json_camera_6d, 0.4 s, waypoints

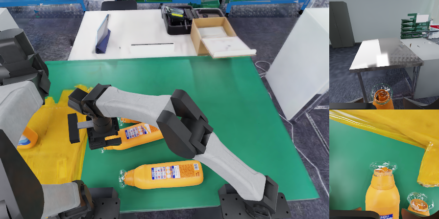R -180 94 724, -20 53 82, -30 -83 46, 74. L -482 -69 516, -99 -4 12, 10 -79 61, 74. Camera 736, 1 -58 -81
{"right": {"position": [-0.180, 0.094, 0.724], "rotation": [-0.933, 0.155, -0.324, -0.300, -0.834, 0.464], "gripper": 0.074}, "left": {"position": [-0.482, -0.069, 0.516], "rotation": [-0.072, -0.617, -0.784, 0.105, -0.786, 0.609], "gripper": 0.074}}

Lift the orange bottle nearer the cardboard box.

{"right": {"position": [-0.190, 0.097, 0.730], "rotation": [-0.924, 0.191, -0.332, -0.327, -0.845, 0.424], "gripper": 0.074}, "left": {"position": [-0.479, -0.068, 0.511], "rotation": [-0.068, -0.614, -0.786, 0.103, -0.788, 0.607], "gripper": 0.074}}
